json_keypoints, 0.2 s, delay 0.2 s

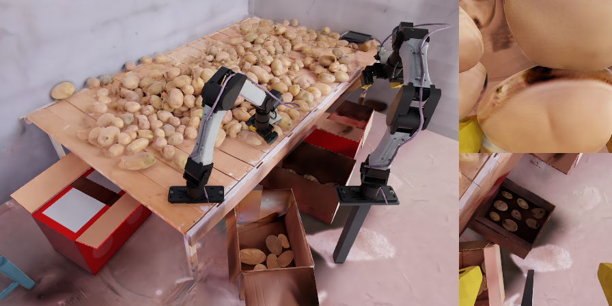R 269 -360 750, 44 -2 -90, -1 -100 2, 94. L 330 48 470, 34 -6 -94, -72 -66 -22, 88. Camera -747 198 1325, 75 -1 -66, -1 -100 0
{"right": {"points": [215.7, -357.4, 857.6, 269.4, -302.6, 749.0, 268.5, -417.0, 751.1]}, "left": {"points": [289.5, 55.5, 582.9, 291.5, 12.7, 458.5, 369.0, 83.7, 482.0]}}

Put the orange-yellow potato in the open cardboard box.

{"right": {"points": [215.7, -357.4, 857.6, 269.4, -302.6, 749.0, 268.4, -417.0, 751.1]}, "left": {"points": [296.3, 55.9, 612.5, 293.4, 5.6, 498.6, 342.4, 50.4, 497.0]}}
